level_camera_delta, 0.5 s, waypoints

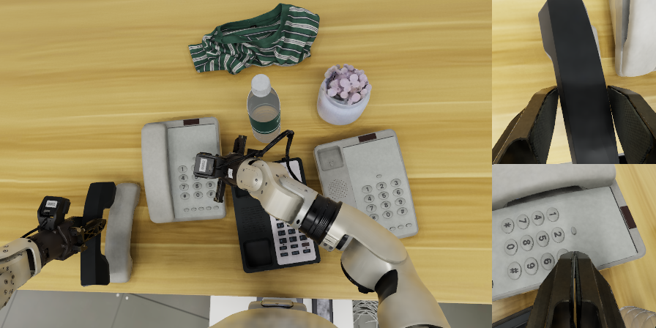R -134 606 168, -66 67 34, 20 -28 94, 0. L -355 593 56, 17 88 44, 99 -13 -11, 39. Camera 700, -10 96 26, 99 11 0

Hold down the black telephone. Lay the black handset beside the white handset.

R497493503502498501500 L442552502497496508461
